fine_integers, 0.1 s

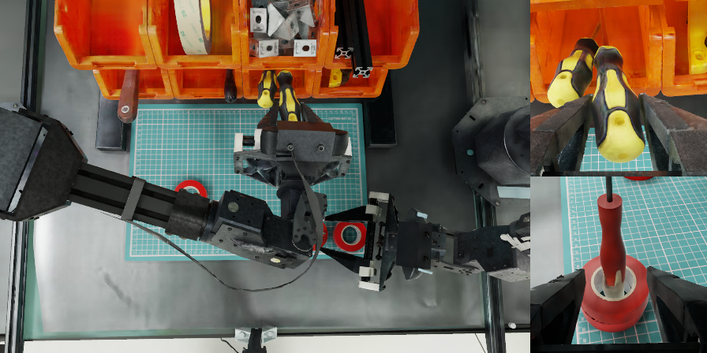R -145 -123 69, 15 92 -37, 99 -16 1, 44. L 29 -53 181, 92 -3 -40, -4 -100 -2, 31. Camera -146 -6 678, 16 -2 -99, -2 -100 2
-14549,-12281,6933,-16171,-13834,-11094,4408,2873,-5332,18100,26202,-682,17166,3140

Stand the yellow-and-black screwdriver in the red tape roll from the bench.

-13863,-16257,12329,-16055,-13848,-11028,4416,1978,-5401,18390,26200,-688,17172,0
